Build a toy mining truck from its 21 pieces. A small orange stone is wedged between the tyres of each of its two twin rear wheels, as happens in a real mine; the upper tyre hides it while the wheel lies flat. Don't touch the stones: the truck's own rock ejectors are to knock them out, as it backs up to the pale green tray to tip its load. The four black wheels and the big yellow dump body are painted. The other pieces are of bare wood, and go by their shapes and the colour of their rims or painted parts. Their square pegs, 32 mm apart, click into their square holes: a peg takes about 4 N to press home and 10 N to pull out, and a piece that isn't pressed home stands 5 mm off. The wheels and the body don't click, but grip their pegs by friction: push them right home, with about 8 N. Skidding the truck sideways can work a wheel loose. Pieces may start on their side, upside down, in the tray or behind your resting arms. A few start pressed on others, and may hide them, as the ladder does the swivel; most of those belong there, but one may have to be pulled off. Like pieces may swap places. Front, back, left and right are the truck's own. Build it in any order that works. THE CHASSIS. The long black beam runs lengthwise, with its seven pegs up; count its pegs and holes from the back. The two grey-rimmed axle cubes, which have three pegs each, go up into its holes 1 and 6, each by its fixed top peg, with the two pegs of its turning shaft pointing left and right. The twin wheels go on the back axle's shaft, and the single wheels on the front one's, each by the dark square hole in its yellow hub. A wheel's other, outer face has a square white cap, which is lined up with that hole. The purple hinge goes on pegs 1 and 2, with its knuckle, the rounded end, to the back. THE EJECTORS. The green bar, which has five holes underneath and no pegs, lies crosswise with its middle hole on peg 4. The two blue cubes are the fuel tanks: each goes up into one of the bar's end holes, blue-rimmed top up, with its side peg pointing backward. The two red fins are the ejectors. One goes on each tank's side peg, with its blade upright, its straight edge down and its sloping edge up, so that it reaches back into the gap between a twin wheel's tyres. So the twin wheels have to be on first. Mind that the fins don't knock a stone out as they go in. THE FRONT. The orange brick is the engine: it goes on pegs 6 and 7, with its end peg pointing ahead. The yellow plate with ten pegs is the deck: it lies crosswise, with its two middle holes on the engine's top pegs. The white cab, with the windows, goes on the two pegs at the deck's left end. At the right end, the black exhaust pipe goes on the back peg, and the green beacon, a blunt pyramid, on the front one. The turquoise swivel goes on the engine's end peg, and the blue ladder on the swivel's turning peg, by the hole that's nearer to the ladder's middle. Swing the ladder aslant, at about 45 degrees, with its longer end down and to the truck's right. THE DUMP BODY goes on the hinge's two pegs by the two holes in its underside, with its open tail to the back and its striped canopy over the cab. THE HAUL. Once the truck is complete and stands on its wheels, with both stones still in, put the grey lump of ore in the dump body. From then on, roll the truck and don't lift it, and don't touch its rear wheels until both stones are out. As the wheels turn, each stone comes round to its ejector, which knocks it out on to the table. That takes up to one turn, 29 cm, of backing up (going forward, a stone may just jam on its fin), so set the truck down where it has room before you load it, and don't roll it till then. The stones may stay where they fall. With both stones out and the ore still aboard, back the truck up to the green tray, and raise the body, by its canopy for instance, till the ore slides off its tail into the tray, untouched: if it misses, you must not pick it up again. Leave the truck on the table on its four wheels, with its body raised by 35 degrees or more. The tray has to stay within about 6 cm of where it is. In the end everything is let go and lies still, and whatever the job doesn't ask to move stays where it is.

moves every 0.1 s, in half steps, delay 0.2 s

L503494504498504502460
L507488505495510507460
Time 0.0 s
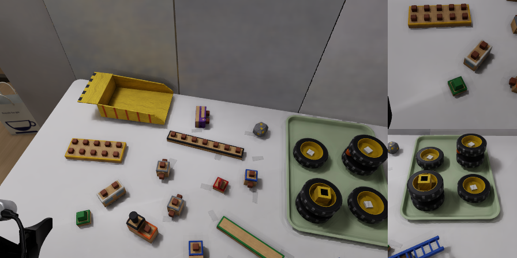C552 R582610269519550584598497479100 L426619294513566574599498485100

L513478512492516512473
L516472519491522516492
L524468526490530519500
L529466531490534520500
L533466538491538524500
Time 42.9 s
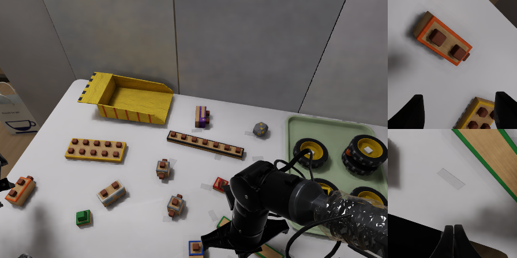C552 R524658291505598479597499522000 L396642329496594535461467586051

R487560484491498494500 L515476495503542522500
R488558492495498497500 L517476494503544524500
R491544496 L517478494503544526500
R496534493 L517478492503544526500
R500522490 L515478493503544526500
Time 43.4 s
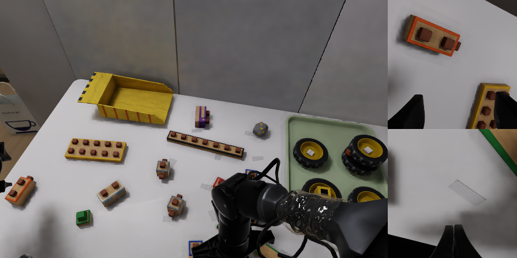C552 R521669289510596472597497523000 L399638329492592539488460591051

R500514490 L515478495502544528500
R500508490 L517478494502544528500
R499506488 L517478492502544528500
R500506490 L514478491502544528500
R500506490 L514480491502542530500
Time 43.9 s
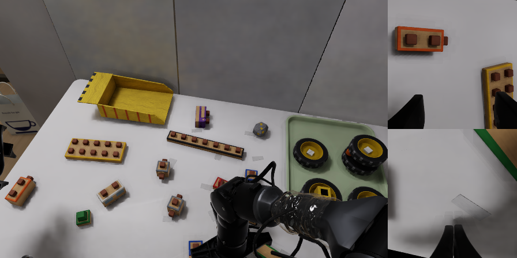C552 R520672289509596473597497523000 L401634327488589545521459588051

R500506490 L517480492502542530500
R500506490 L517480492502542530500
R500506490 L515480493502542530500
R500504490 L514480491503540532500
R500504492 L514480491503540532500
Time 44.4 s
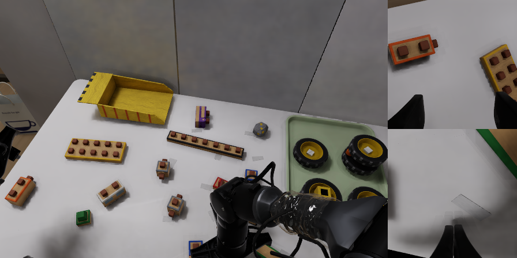C552 R520672289510596473597497523000 L404630326485585550550463578051

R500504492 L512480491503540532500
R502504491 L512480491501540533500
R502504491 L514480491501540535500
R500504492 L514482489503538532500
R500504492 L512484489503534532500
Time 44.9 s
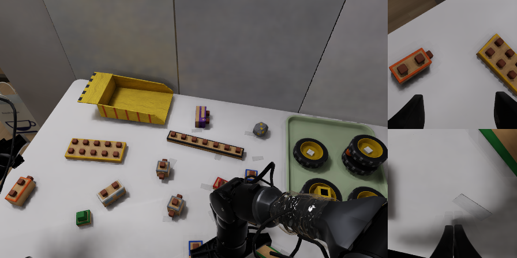C552 R520672288510596472597497523000 L405626325482580557575474561051

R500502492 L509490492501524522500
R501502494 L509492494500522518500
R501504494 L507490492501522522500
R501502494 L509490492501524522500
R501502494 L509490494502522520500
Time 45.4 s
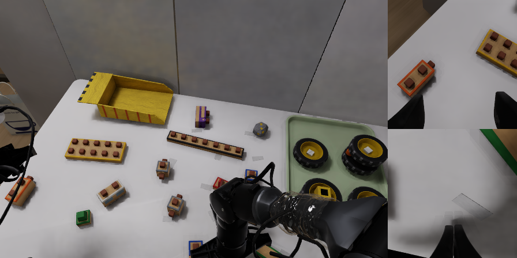C552 R520672288510596472597497523000 L407623323480576562590490542051

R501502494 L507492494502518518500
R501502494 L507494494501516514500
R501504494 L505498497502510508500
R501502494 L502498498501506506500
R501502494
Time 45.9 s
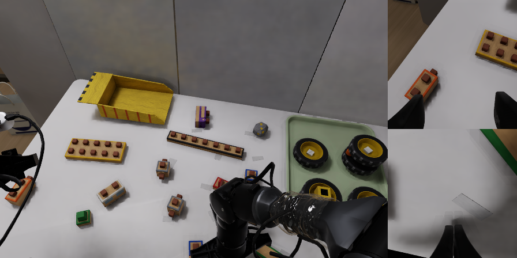C552 R520672288510596472597497523000 L408620322479572566595499531051

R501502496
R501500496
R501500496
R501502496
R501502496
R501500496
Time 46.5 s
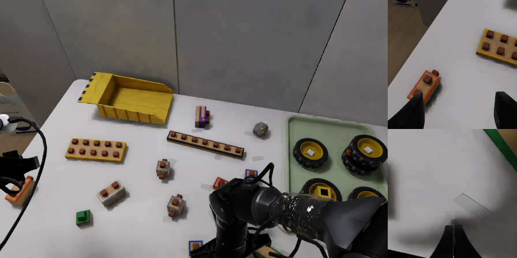C552 R520673288510595472597497523000 L408620321479572567596502528051

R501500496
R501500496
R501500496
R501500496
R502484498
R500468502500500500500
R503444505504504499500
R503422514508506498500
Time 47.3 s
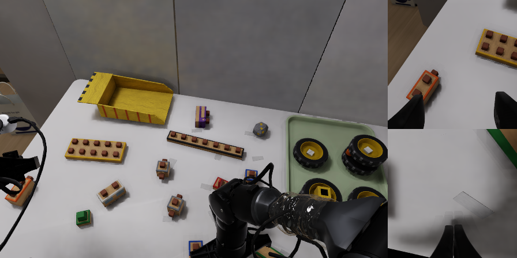C552 R521672287511595471597496524000 L409620321479571567596502528051

R511434530517516494500
R521456543525524491500
R530476553530530489500
R533482559535532491500
R533484560537534492500
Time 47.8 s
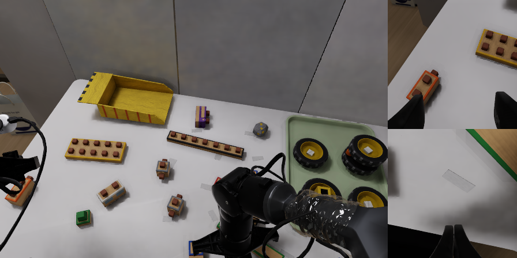C552 R522662290512597476599492515000 L409620321479571567596502528051

R534484562538536494500
R534480564538536496540
R532478565538536498540
R529476559537534500540
R526476556533530503526
